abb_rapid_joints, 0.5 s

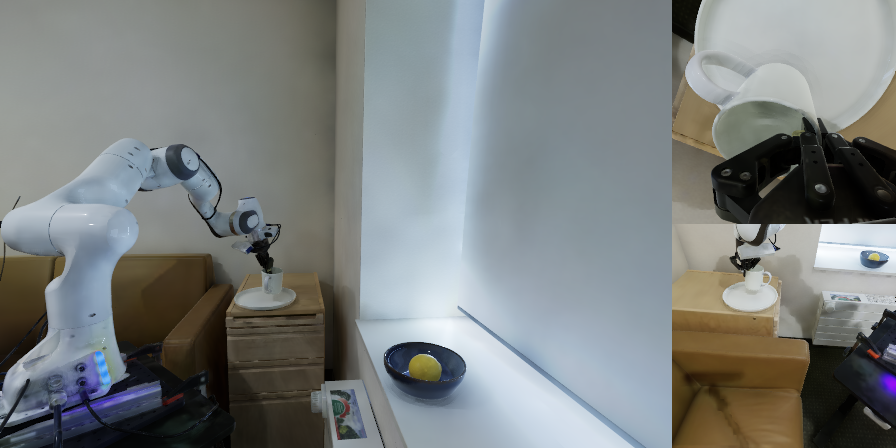R joints 35 51 -17 -84 8 147 32, 732 265 310, 27 -4 -96, 23 97 3, 7. Camera -190 -855 713, 77 62 -13, 63 -78 1
MoveAbsJ [35.5,51.2,-17.4,-84.0,8.4,146.7,31.8], vmax, fine, tool0;
g_MoveTo 7.5;

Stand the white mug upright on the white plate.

MoveAbsJ [40.3,55.3,-19.4,-80.6,7.1,145.6,38.6], vmax, fine, tool0;
g_MoveTo 0.0;
